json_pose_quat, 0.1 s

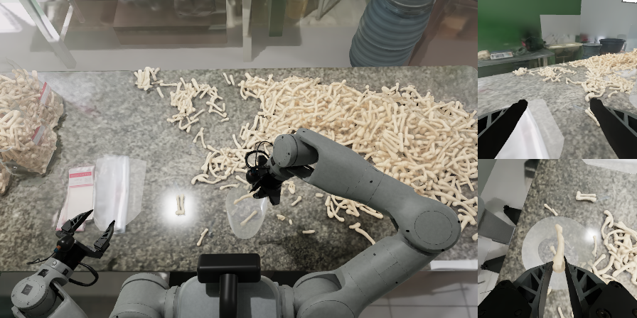R 319 -61 249, -10 39 -91, 97 25 0, 17. L 257 399 226, 88 -39 -26, -41 -91 -3, 82. Camera -23 -37 1195, 44 2 -90, 0 -100 -2
{"right": {"position": [0.319, -0.061, 0.249], "rotation": [0.165, -0.600, -0.772, -0.127], "gripper": 0.017}, "left": {"position": [0.257, 0.399, 0.226], "rotation": [0.118, 0.775, -0.175, 0.596], "gripper": 0.082}}

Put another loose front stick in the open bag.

{"right": {"position": [0.318, -0.059, 0.236], "rotation": [0.152, -0.592, -0.783, -0.113], "gripper": 0.015}}
